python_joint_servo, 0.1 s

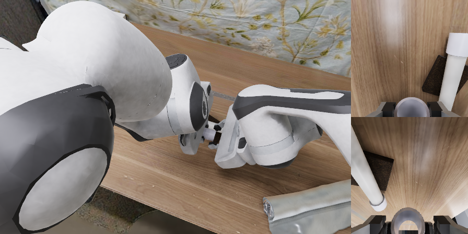R joints -30 45 50 -124 41 159 104, 526 5 97, -1 73 -69, -100 0 0, 50. L joints -20 27 0 -124 -42 152 -28, 528 44 95, 0 -34 -94, 100 1 0, 33. Camera 146 -5 773, 51 18 -84, 33 -94 0
right.servo_j([-0.520, 0.784, 0.868, -2.161, 0.717, 2.775, 1.822])
right.gripper.move(0.050)
left.servo_j([-0.342, 0.478, -0.008, -2.170, -0.733, 2.655, -0.485])
left.gripper.move(0.033)

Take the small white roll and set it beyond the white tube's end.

right.servo_j([-0.522, 0.793, 0.868, -2.154, 0.716, 2.772, 1.819])
right.gripper.move(0.046)
left.gripper.move(0.027)
